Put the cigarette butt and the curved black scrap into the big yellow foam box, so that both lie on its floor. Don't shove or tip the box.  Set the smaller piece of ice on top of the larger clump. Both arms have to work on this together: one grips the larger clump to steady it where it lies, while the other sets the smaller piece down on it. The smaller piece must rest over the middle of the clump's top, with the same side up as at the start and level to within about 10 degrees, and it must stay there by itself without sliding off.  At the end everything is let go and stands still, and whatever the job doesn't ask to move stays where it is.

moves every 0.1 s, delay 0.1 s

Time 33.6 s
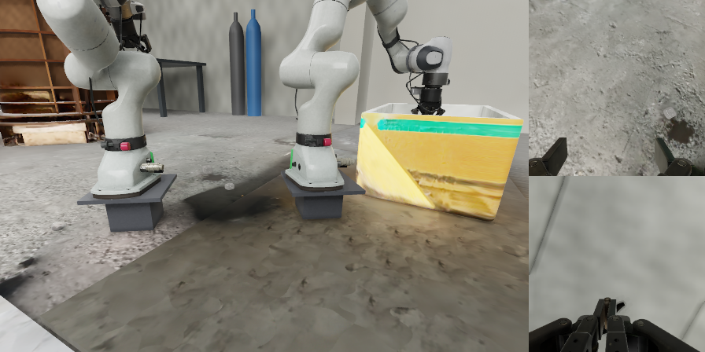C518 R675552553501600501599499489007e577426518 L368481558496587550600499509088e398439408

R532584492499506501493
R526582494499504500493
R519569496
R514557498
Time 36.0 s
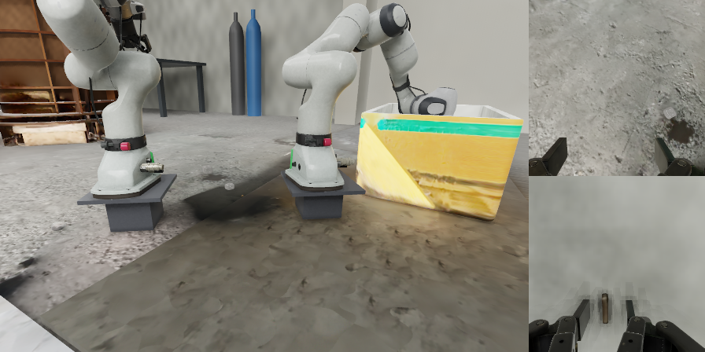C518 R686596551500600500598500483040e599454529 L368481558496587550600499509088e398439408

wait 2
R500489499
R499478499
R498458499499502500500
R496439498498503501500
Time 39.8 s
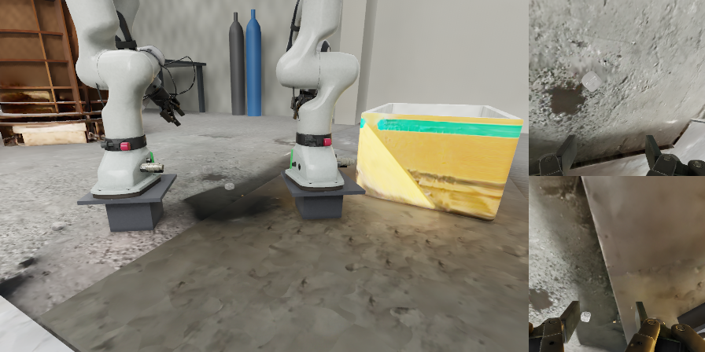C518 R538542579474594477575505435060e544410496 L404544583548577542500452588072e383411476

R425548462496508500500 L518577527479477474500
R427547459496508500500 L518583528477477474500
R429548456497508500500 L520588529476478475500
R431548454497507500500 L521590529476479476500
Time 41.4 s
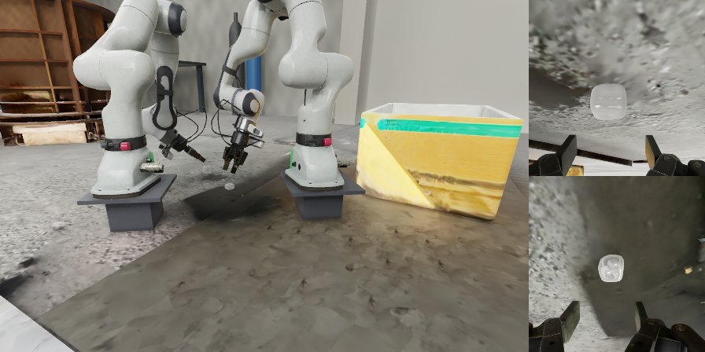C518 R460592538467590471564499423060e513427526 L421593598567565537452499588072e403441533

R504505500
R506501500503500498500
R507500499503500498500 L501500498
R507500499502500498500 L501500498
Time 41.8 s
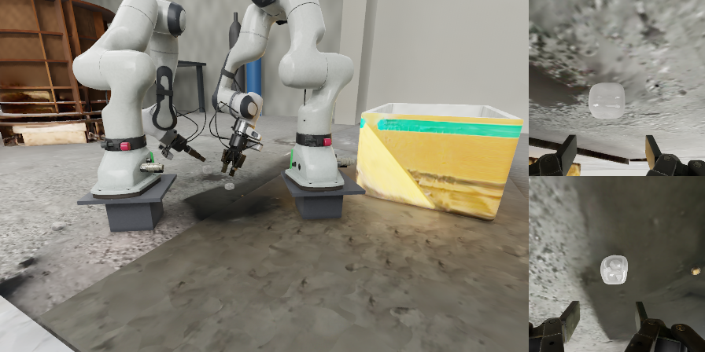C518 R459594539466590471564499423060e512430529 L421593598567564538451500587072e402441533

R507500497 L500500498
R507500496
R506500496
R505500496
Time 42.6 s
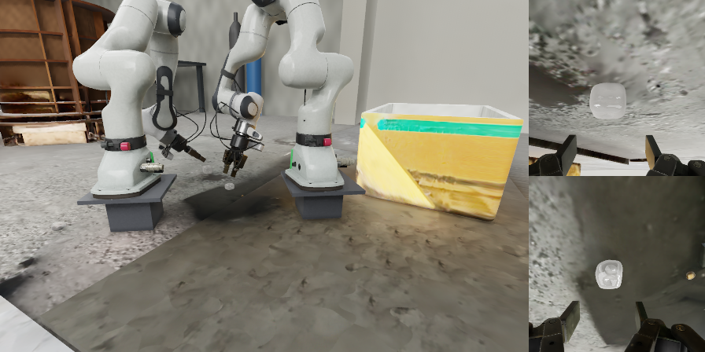C518 R461595538468591472564499423060e511430529 L421593598567564537451501587072e402441533

R500498501
R500498501
R500498501
R500498501
R500498501
R500498501
R500498501
R501512501501502500500 L504513500
R503526501500504500500 L508527500501499500500
R503536500500504500500 L511538501
R501546499499503500500 L514546502
R497545501 L512543506
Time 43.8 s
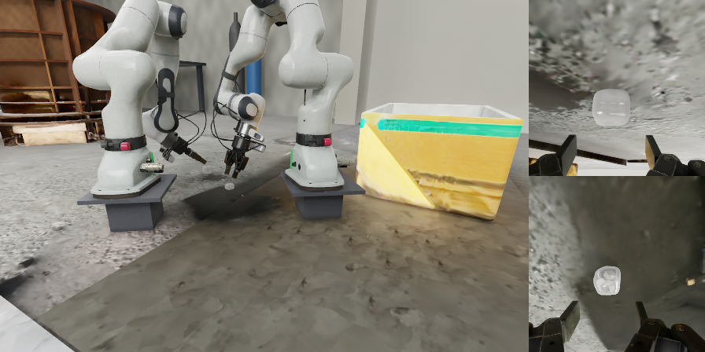C518 R463597538467591476562501422060e511431531 L423597596567563539449501586072e403444535

R494541503497502501500 L510536510
R492533504497502501500 L507526511
R492525504 L505518510
R493518504 L504512508
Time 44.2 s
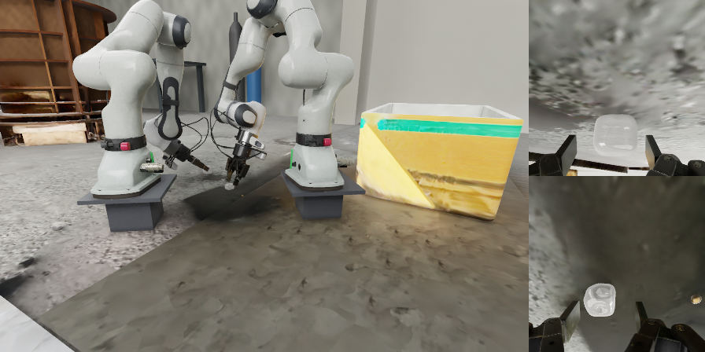C518 R463605537467591474562500421060e509438537 L425605597567564538449502586072e405451539

R494514504 L503509506
R495512503 L503508505
R496512503 L503508505
R496512503 L503508504
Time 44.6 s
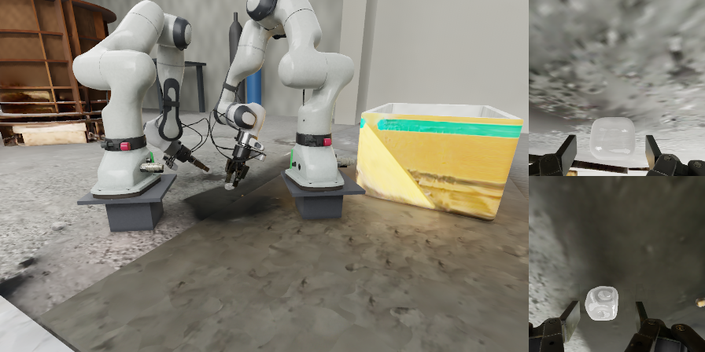C518 R462606538467591475561500421060e509440539 L425606598567564539449501586072e405452540

R496512502 L502507503
R498511500499501500460 L501505502
R499508499499500500460 L500502501
R500504499499500500460
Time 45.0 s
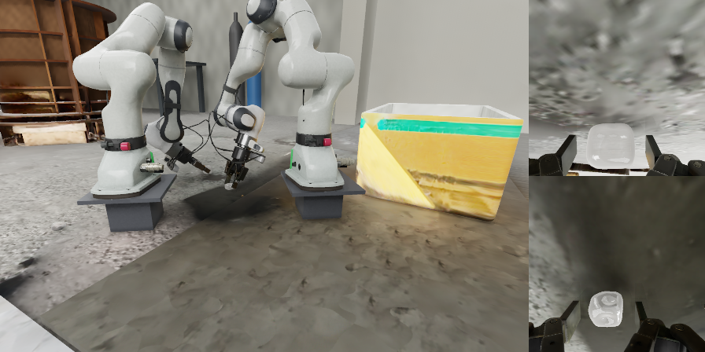C518 R462609538466591474561500420044e509442541 L426608599567564538450500587072e405454541

R500500500500500500460 L499498500
R500498500500499500467 L499498499
R501498499500499499467 L499498499
R501489500500499499467 L499498499
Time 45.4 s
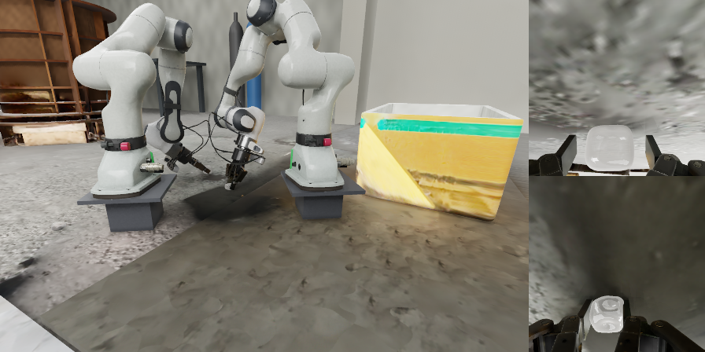C518 R461610539466590474560500420033e509444542 L426608599567564538450500587072e405454541

R500480500 L499498499
R499467504 L499498499500499500460
R498453507 L499498499500499500460
R495442516500502500490 L499498499500500500460
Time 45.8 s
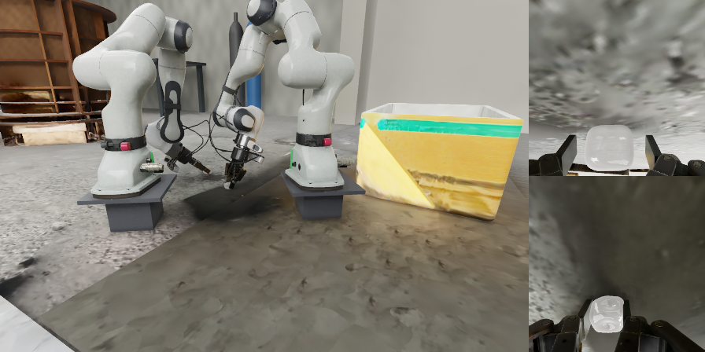C518 R460608540467591474561500421033e509442541 L426608599567564539450500587064e405454541

R493435522500504500490 L499498498499500500460
R490441535500506499490 L499498498499500500460
R487449544500507498490 L499498498499500500460
R483465550499508498490 L499500498499500500460
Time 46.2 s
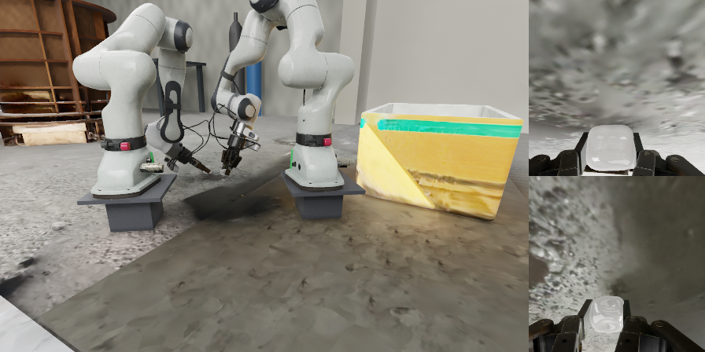C518 R455595551464590476557501418033e512433533 L426608599567564539450500587046e405454541

R477477555499508499490 L499501498
R472489559498509499490 L499501498
R468497562498509499490 L500501498
R464505562498509499490 L500501498
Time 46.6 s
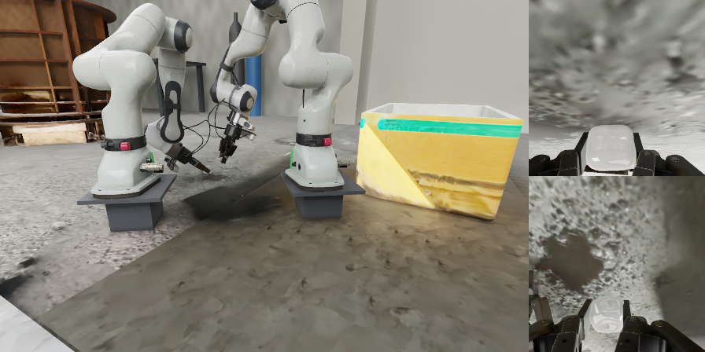C518 R447586570462591481549502413033e511432531 L426608599567564539450500587046e405454541

R460510561497508499490 L500501498
R458513555497506499490 L500501498
R457514551497504498490 L500501498
R460512541498502498490 L500501498
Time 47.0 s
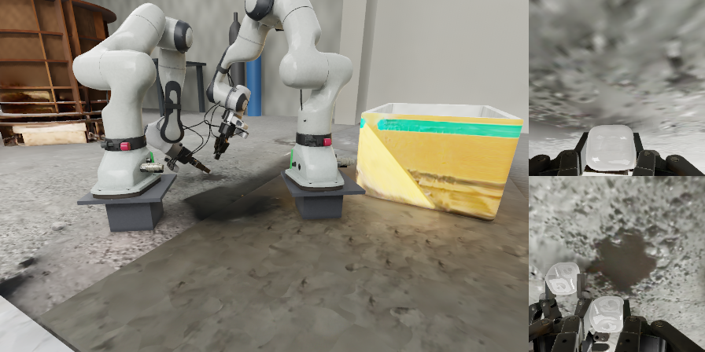C518 R436588588460590483542502409033e507439537 L426608599567564539450500587046e405454541

R464510532 L500501498
R469508522 L500501498
R474505516
R483503510
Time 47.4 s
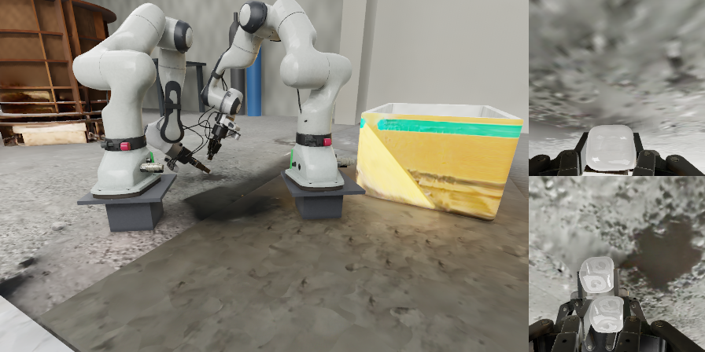C518 R426591596460590483542502409033e502447540 L426608599567564539450500587046e405454541

R491500506
R497499503498500497490
R500498501498500497490
R500497500499500497490
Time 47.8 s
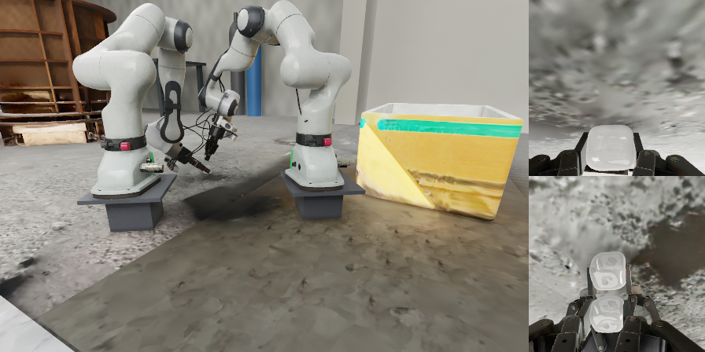C518 R424592597460590483541502409033e500449541 L426608599567563539450500586046e405454541

R500497499499499497490
R499497499
R499497499
R500498499
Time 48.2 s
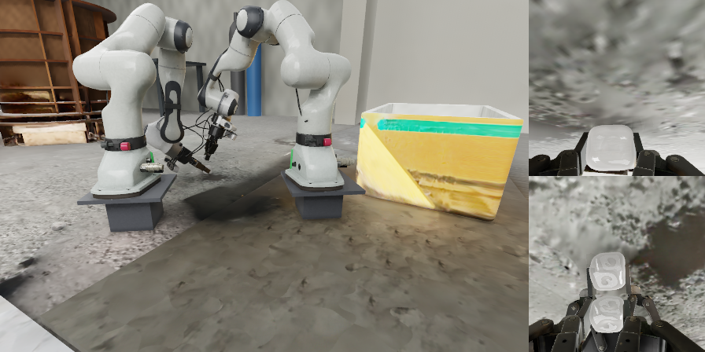C518 R424592597462591482542500409033e500450541 L426608599567564539449500586046e405454541

R501499499
R502499499
R502499500
R502499499
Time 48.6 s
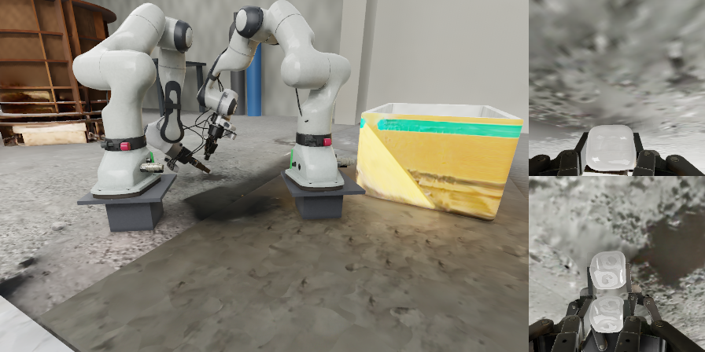C518 R424591597462591482542500409033e499450541 L426608599567564539450500586046e405454541

R501499499
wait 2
R503506500
R504514502
R505521502
R504526503
R502525504
R499522506
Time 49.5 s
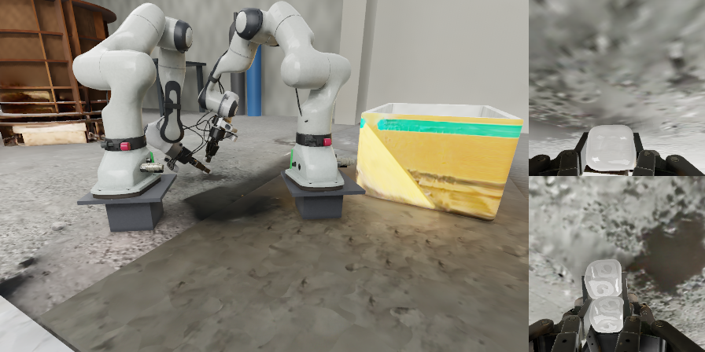C518 R426595596463591481541498409033e499451541 L426608599567564538450500586046e405454541

R496516507
R494512508502500502490
R494508507502500503490
R494506507502500503490
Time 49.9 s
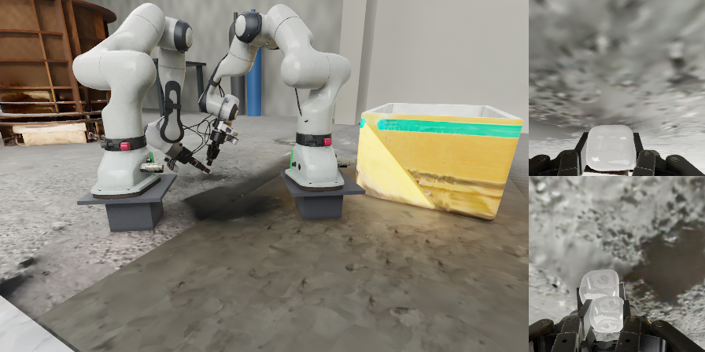C518 R427599596464591481541497409033e498454543 L426608599567564538450500586046e405454541

R494506507502500503490
R494506506502500503490
R495505505
R496504503
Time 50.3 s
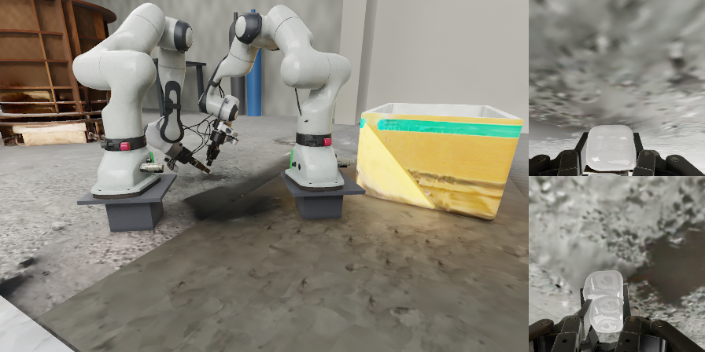C518 R426599598463591482542499409033e498454543 L426608599567564538450500586046e405454541

R497502502500500501523
R498501500500500501523
R499501499500500500523
R500501498500500500517
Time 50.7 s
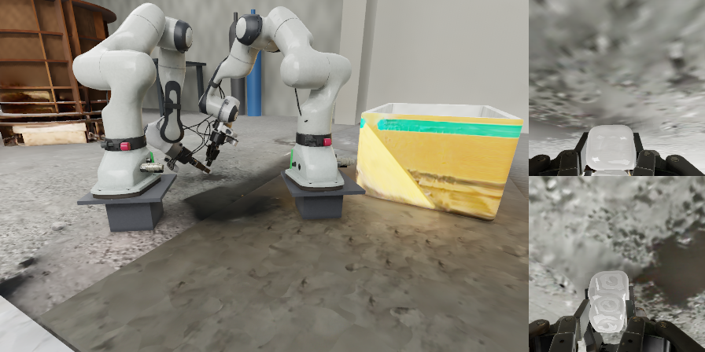C518 R425600598462591482542500409045e499455544 L426608599567564538450500586046e405454541

R501490500500500500505
R502479501
R506462502
R512447502
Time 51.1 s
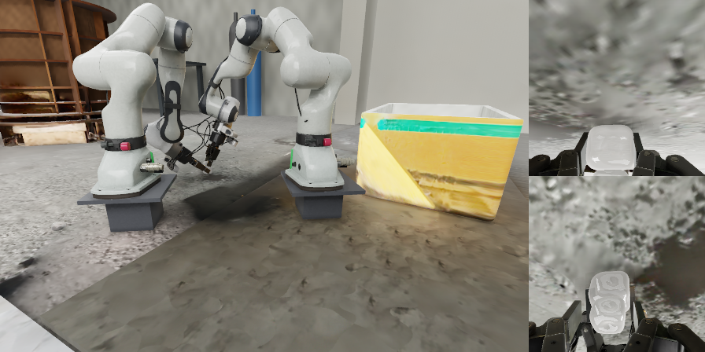C518 R425600599461591483542501409056e499455544 L426608599567564538450500586046e405454541

R518438501 L500501500500500501524
R526434498 L500500500500500501524
R529444494497501497500 L500500500500500501524
R530455490497501496500 L500499501501500500520
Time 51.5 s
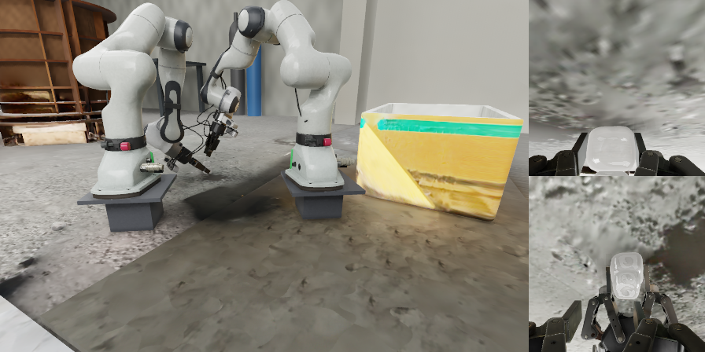C518 R425586604458589484542503409056e502449541 L425609598566565538450501587057e405454541

R526472487497500495500 L497490503502500498506
R522484486498500495500 L491484502
R518491486498500495500 L481474496502500498500
R517493487498500495500 L472464491503500498500
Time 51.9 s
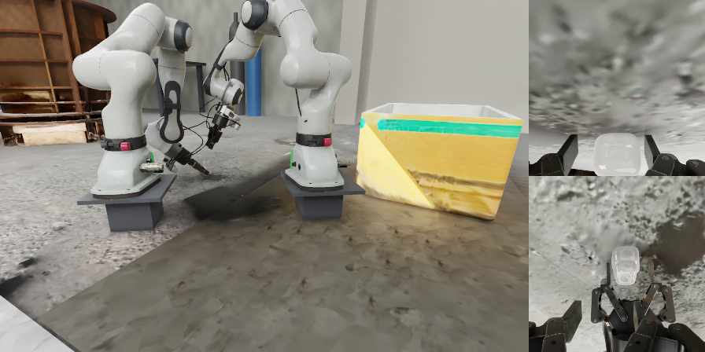C518 R427578604458589484542503409056e505443539 L424610596565566537450501587070e405453541

R516493488498500495500 L469456489503499498500
R515492489498500495500 L469453488503499497500
R513491490499500496500 L477457490503499497500
R510492492 L483463492503499497500
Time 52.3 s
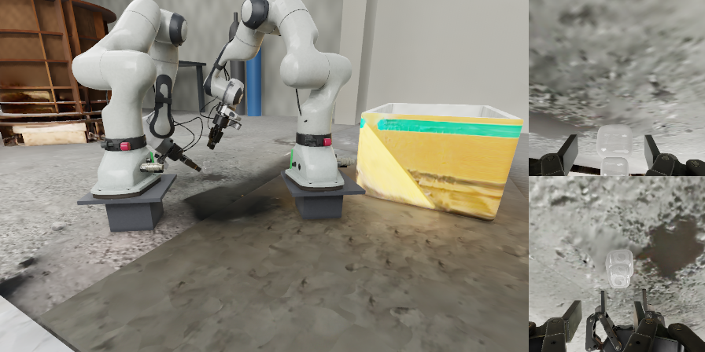C518 R429578603460590483542501409056e505442538 L415603592565567536451501587070e401447538

R506494495 L492472497503499497500
R503498497 L498480501503499497500
L501485504503500497500
R498504501 L501487505503500497500
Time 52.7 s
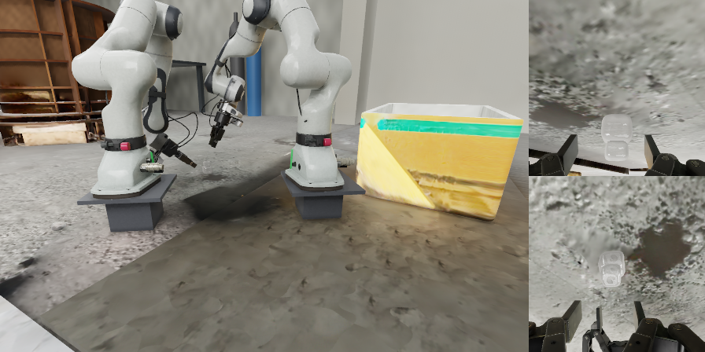C518 R432576601462591482542500409056e506439536 L411598589565566537450501587070e399442535

R497504502 L501488506503500498500
R497503503 L500488506503500498500
R497503503 L499489506
R498503504 L499491504
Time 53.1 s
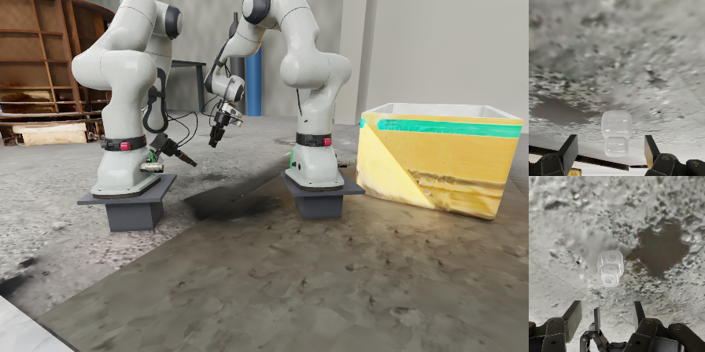C518 R432576600462591482542500409056e506438536 L412597590566565537450501587070e398442535

R498503504 L500495502
R498503504 L501498500
R497503503
R497503503 L501502499
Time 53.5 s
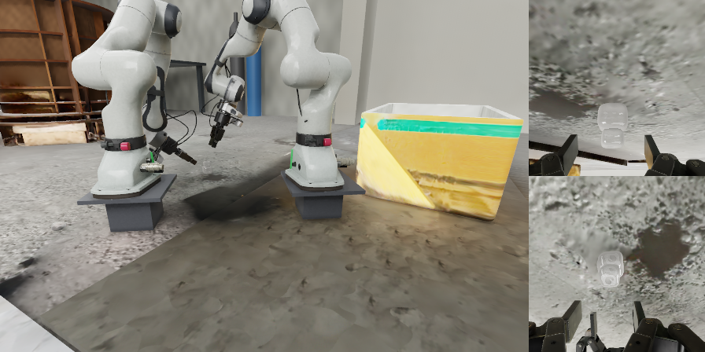C518 R432576600462591482542500409056e506439536 L411594591567564539450500586070e398441534

R497503503 L501502499
R497502503
R497501503
R498500502
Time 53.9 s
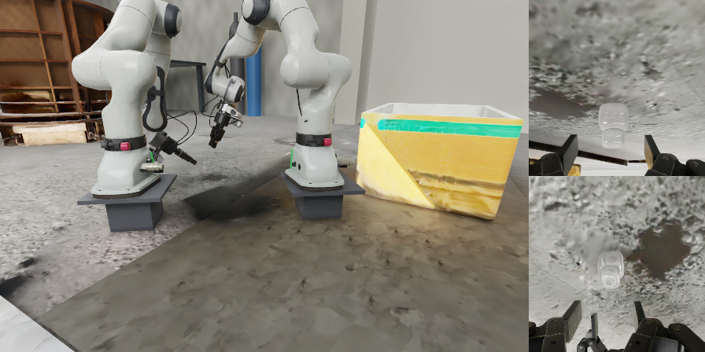C518 R432577601462591482542500409056e506439536 L412594591567564539450500587070e398441534

R498500501
hold
L498502500
L498502500
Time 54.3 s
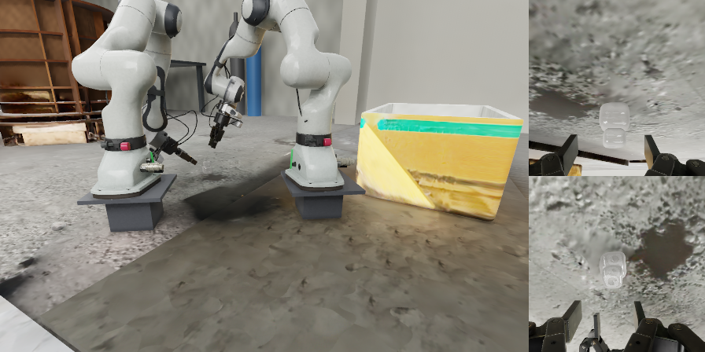C518 R431577601462591482542500409056e506440536 L412594590567564538450500587070e398441534

L499502500
hold
hold
hold
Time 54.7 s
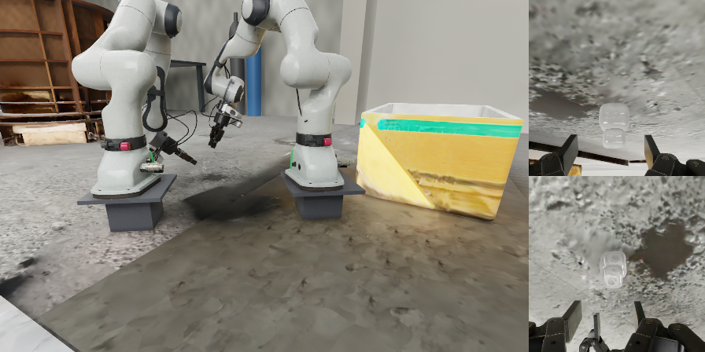C518 R431577601462591482542500409056e506440536 L412594590567564538450500587070e398441534

hold
hold
hold
hold
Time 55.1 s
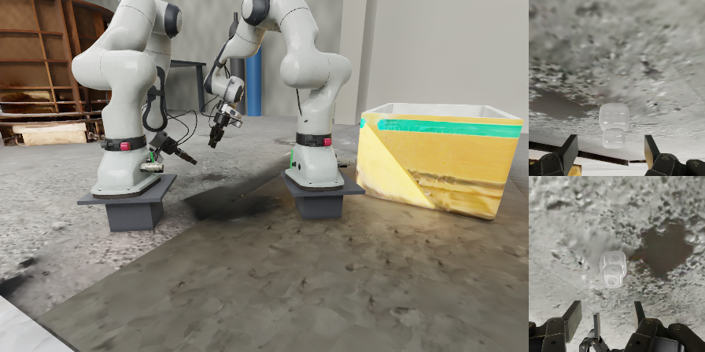C518 R431577601462591482542500409056e506440536 L412594590567564538450500587070e398441534

hold
hold
hold
hold
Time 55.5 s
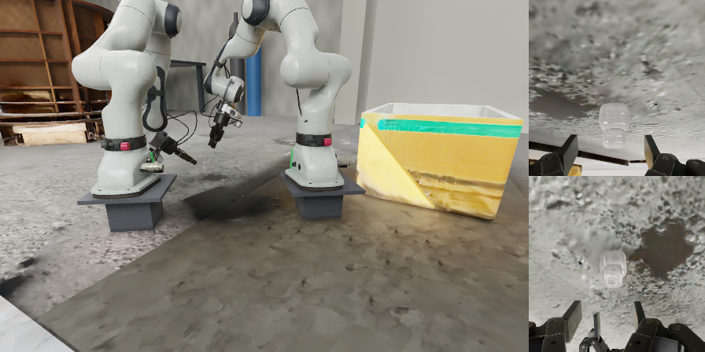C518 R431577601462591482542500409056e506440536 L412594590567564538450500587070e398441534

done
